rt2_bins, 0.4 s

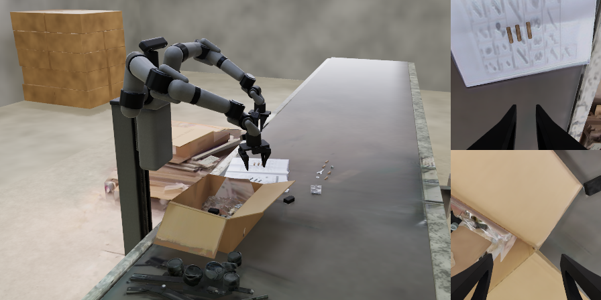R 479 -129 196, 7 6 -100, 80 60 9, 64. L 350 392 176, 0 0 -100, -100 -2 0, 18. Camera 903 -1660 839, -32 89 -34, 94 34 0

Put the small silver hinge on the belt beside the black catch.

0 106 96 126 152 150 107 72 128 128 128 128 128 128 200
